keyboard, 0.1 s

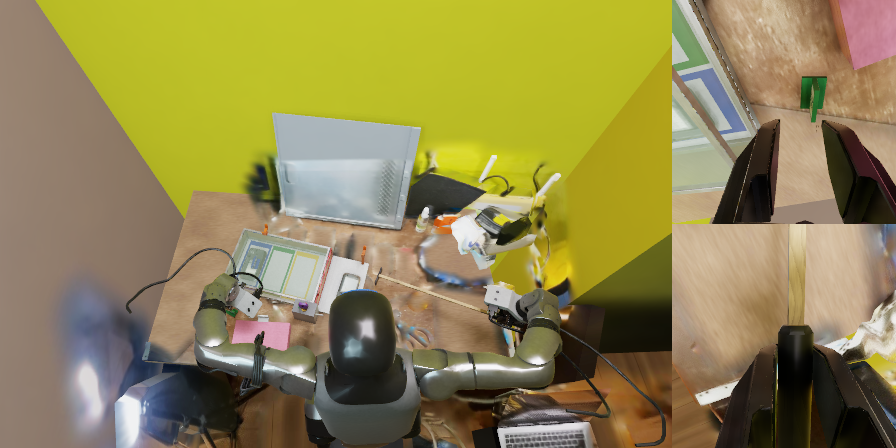R 405 1045 315, -23 97 9, 41 1 91, 18. L -317 1088 377, -14 99 9, -47 1 -88, 26. Camera 1156, -2 87 50, 100 2 0

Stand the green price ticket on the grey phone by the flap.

R> x18 L> a1 f1 s1 x1
